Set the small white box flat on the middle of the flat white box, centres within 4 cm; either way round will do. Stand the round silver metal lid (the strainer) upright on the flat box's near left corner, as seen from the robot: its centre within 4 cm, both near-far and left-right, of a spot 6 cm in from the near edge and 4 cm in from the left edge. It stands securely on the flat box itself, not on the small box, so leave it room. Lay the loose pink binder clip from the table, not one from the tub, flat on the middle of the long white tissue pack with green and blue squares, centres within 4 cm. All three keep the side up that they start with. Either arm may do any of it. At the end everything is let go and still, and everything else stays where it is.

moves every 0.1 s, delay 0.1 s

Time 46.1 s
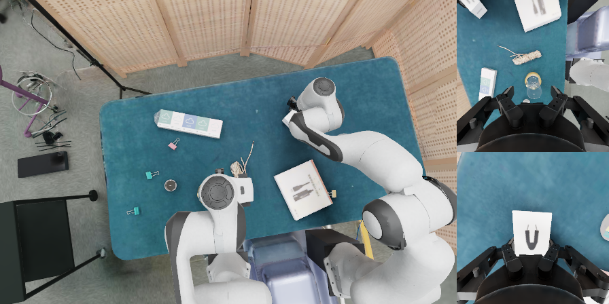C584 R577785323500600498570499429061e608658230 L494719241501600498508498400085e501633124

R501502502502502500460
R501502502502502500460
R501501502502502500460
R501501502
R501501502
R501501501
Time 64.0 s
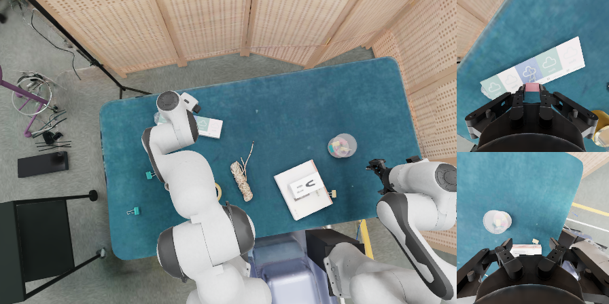C584 R632740250500600500540500409085e628629140 L455777309500600497581498442030e486649216

L497502513503500500490
L496501511503499500490
L495501509504499500490
L495502509504499500490
L495503510504499500490
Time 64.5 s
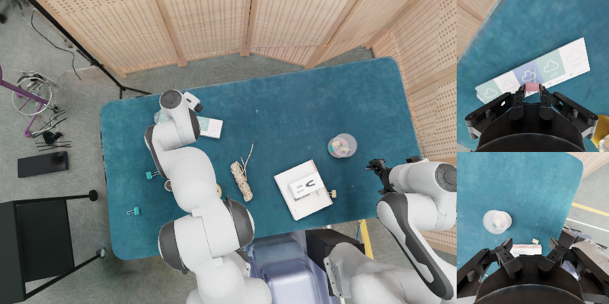C584 R632740250500600500540500409085e628629140 L455780310500600496581498442030e486652219

L495503510504499500490
L495503510504499500490
L496502510504499500490
L495502510504499500490
L495502510504499500490
L495502510504499500490
L495502510504499500490
L495502510504499500490
L496502509504499500490
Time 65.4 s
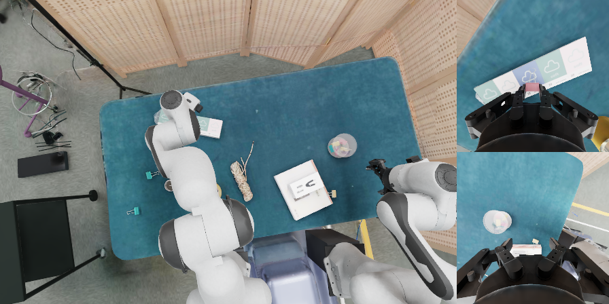C584 R632740250500600500540500409085e628629140 L455781310500600497581498442030e486652219

L497502507503499500490
L497502506
L497502506
L497502506
L497501506502499500527
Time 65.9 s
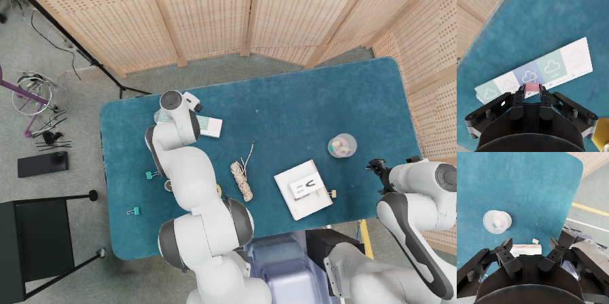C584 R632740250500600500540500409085e628629140 L455781311500600498581499442030e486653219

L497501506502499500527
L497501506502499500527
L498502504502500500519
L498501503501500499506
L499498502
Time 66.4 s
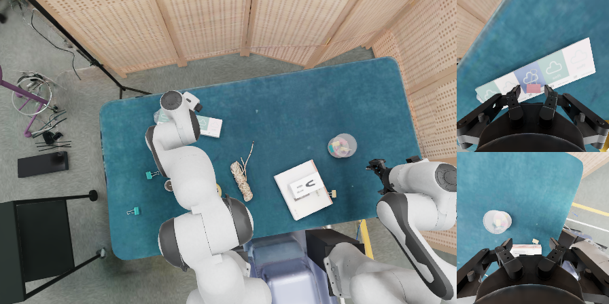C584 R632740250500600500540500409085e628629140 L454782312499600499582500442056e486653220

L499498502
L499498502
L499498502
L499497502
L499497502
L499498502
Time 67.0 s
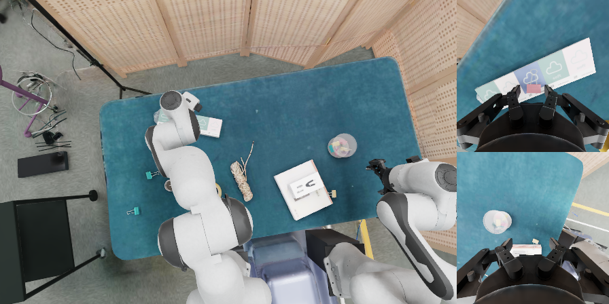C584 R632740250500600500540500409085e628629140 L454782312499600499582500442056e486653220

L499488501
L499479501
L498464494501499500500
L498451485500498499500
L494455460499488499505
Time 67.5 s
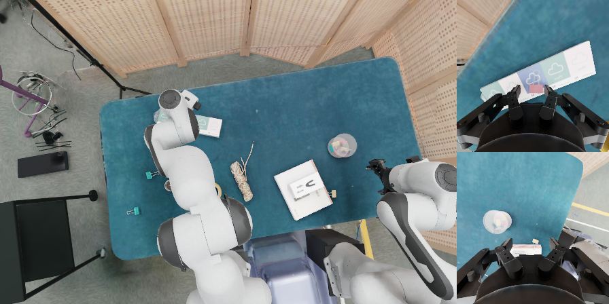C584 R632740250500600500540500409085e628629140 L453780314499600500582501443056e485652219

L490462438499479499505
L487476415499471499509
L488486400499467499500
L490492395500465499509
L493494394501464498505
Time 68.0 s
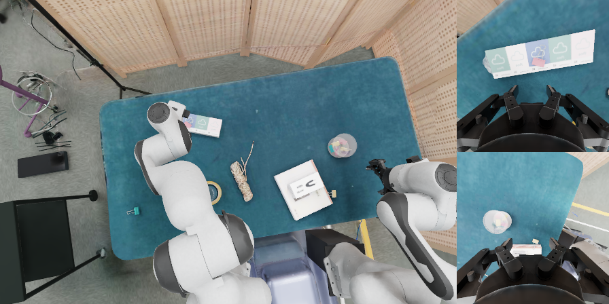C584 R632740250500600500540500409085e628629140 L445774296498600499595501469066e486643209

L496493396502463498509
L497493399502463498500
L499493406503465498508
L501493413503468498500
L505492429503474498505
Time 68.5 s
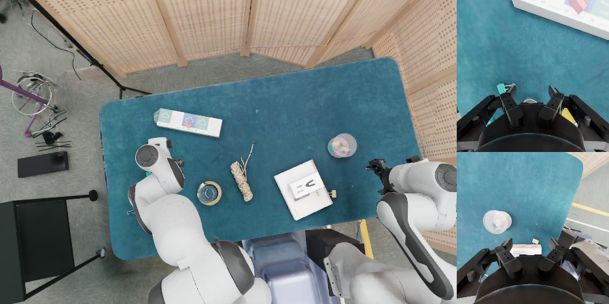C584 R632740250500600500540500409085e628629140 L436776264498600497599503514077e485635195

L507492442503480498500
L511491462502488498500
L513490477502494498500
L514490486
L513491490
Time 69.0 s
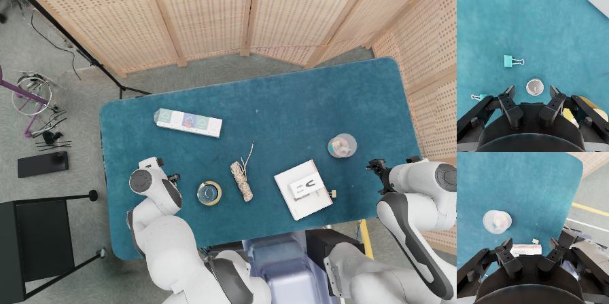C584 R632740250500600500540500409085e628629140 L434776249499600498594501535080e485631187

L513492490
L513492490
L513492490
L513492489
L512492490
L509491493
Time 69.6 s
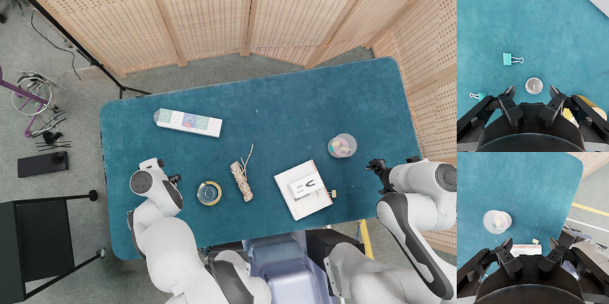C584 R632740250500600500540500409085e628629140 L435776248500600498593501536080e485631186

L506492496
L504493498
L504494498
L503494498
L503494498
L503494498
L503494498
L503494498
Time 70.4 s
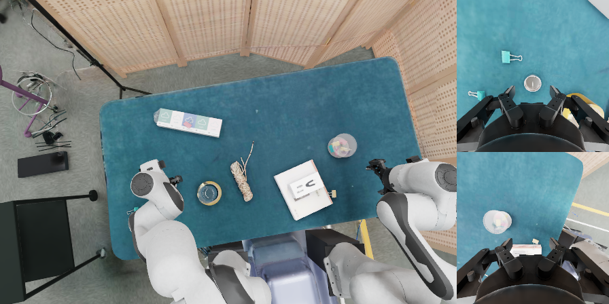C584 R632740250500600500540500409085e628629140 L436776247500600499593500536080e485630184

L504495498
L504496498
L503498498
L502499499
hold
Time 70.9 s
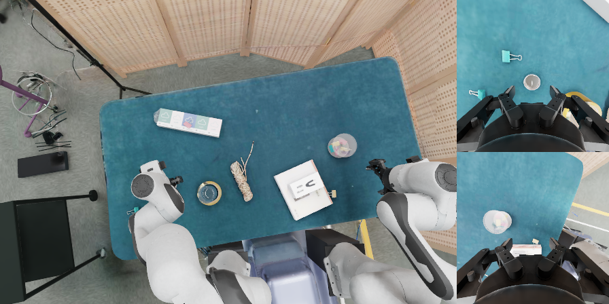C584 R632740250500600500540500409085e628629140 L437774246500600500593500536080e486629182

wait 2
L499508501
L498516501
L497524502
L497530502
L496534503
L496534504
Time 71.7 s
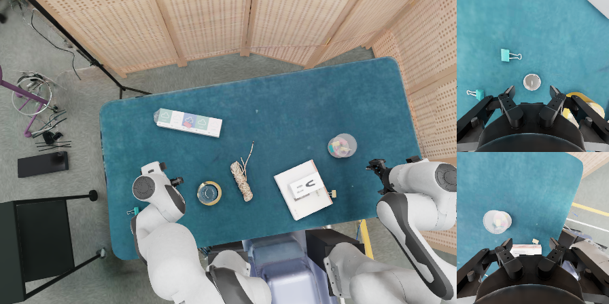C584 R632740250500600500540500409085e628629140 L437777246500600501593500536080e485630183

L496529505
L496525505
L495522506
L494521507
L493522507
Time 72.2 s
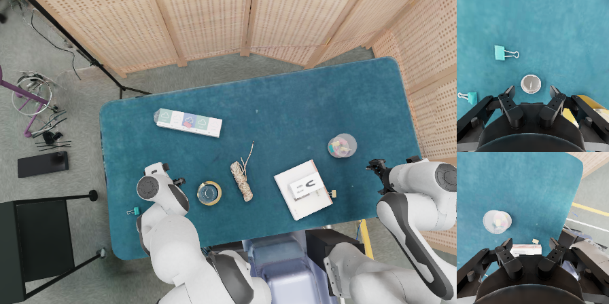C584 R632740250500600500540500409085e628629140 L438782245500600500593500536080e485632189

L493523507
L493522507
L493520507
L493517507
L493515507
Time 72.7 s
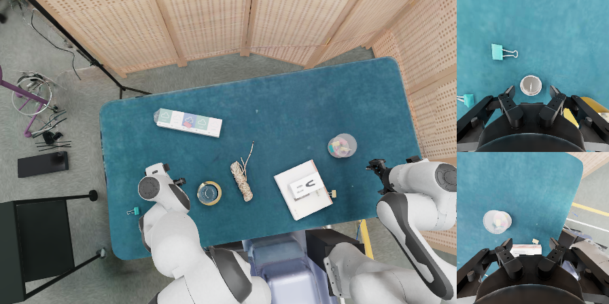C584 R632740250500600500540500409085e628629140 L438785245500600500593500536080e484633192

L493514507
L494513507
L494513507
L494513508500500499460
L494513508500500499460
L494513507500500499460
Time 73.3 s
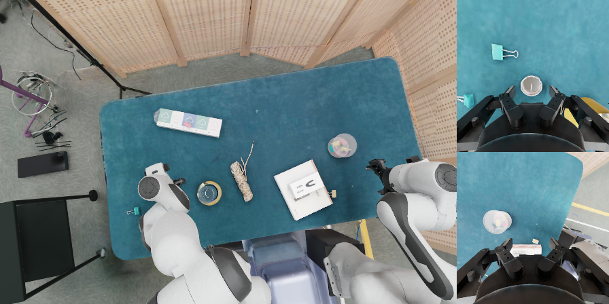C584 R632740250500600500540500409085e628629140 L438785245500600500593500536071e484633192

L494514507500500499460
L495514507500501499460
L495514507499501499460
L495514507499500500460
L495514506499500500460
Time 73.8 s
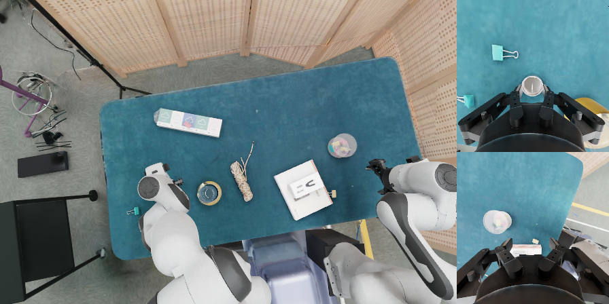C584 R632740250500600500540500409085e628629140 L438785245500600500593500536045e484633192

L495514506
L495514506
L495514506
L495514506
L495514506
L496514504
L497514501
L498514500
